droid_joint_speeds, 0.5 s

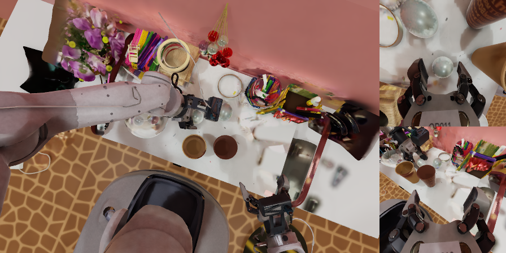R joints -130 -81 101 -122 -83 -38 16, 329 -165 137, 76 53 -37, 57 -82 0, 109. L joints 34 -65 8 -65 41 -28 -21, 436 67 20, 9 -49 -87, -98 -18 0, 75. Camera 313 41 855, 10 4 -99, 39 -92 0

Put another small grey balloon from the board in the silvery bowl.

[0.00, 0.00, 0.00, 0.00, 0.00, 0.00, 0.00, 0.13, -0.01, 0.01, 0.00, -0.02, -0.01, 0.00, -0.01, 0.75]
